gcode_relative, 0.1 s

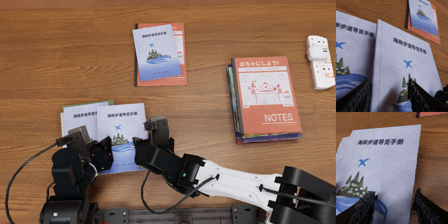R 221 101 99, 59 47 -66, 28 -88 -38, 41. L 212 217 115, 76 -20 -61, 12 -89 44, 41. Camera 32 35 897, 32 -1 -95, -3 -100 0

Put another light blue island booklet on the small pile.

T1 G91 G1 X1.2 Y7.1 Z-1.5 A-0.2 B0.0 C-0.4 S40.7
T2 G91 G1 X2.8 Y8.4 Z1.7 A0.0 B-0.3 C-0.1 S40.8
